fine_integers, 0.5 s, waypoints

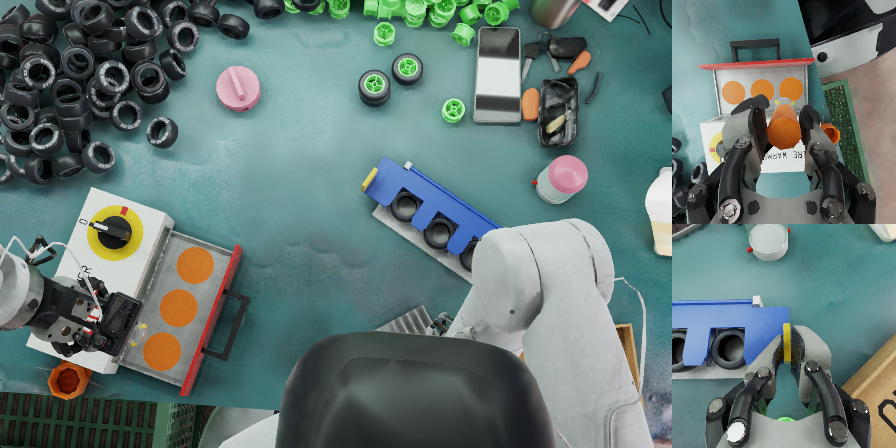R 316 -227 57, 71 -44 -56, -53 -85 0, 6. L 196 315 221, -17 -53 -83, -95 31 0, 27. Camera 167 31 1299, 17 1 -99, 7 -100 0
31635,-22688,5679,24658,-7010,13158,639,19645,31520,22143,15501,-21221,4642,2713

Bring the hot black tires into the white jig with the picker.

31650,-22687,5693,24647,-7009,13174,0,16064,37744,22053,15746,-21150,4610,0
